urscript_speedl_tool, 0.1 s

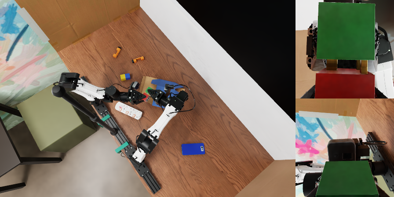R 30 1037 370, -77 24 60, 26 96 -5, 36. L -6 1046 338, 96 -25 -14, -25 -97 4, 36. Camera 1349, 1 95 31, 100 -1 0

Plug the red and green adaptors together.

speedl(in_tool([-0.030, 0.001, 0.003, -0.06, 0.00, 0.01]), a=5) # right
rq_move(255) # right
speedl(in_tool([0.015, 0.005, 0.002, 0.00, 0.08, 0.01]), a=5) # left
rq_move(255) # left
